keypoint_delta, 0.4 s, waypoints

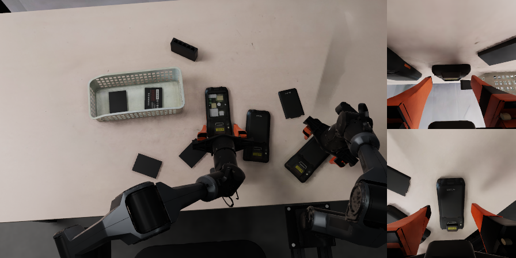R 351 1048 235, -1 100 -1, 69 0 -72, 85. L 76 1070 288, -4 68 73, -100 -1 -5, 80. Camera 1105, 0 96 26, 100 0 0

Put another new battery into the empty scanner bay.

R500500500497500503503500497 L489390514506513484476493511
